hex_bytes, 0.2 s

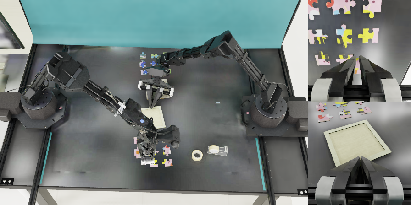R -6 1239 814, -24 41 -88, -97 -1 26, 0. L -22 1205 577, 1 100 1, 7 0 -100, 4. Camera 1254, 0 83 56, 100 0 0

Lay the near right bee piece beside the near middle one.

7FD8007F9800800800FFF7C38AB8A38037F5816FFF
